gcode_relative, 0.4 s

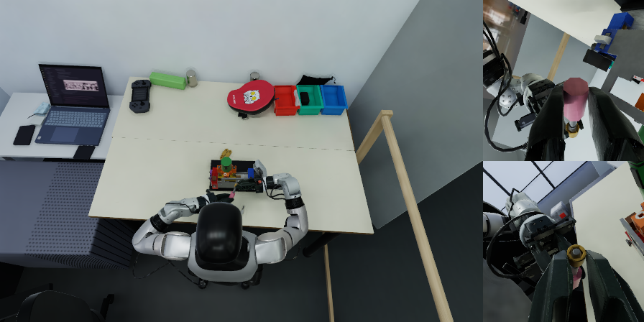R 249 -36 187, -8 99 -12, 79 -2 -62, 13. L 213 -6 144, 35 -88 -32, 79 46 -40, 17. Camera -155 -40 1126, 48 0 -88, 3 -100 2

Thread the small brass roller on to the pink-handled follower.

T1 G91 G1 X-5.7 Y3.1 Z-7.2 A0.0 B0.0 C0.0 S0.0
T2 G91 G1 X0.0 Y0.0 Z0.0 A0.0 B0.0 C0.0 S0.0
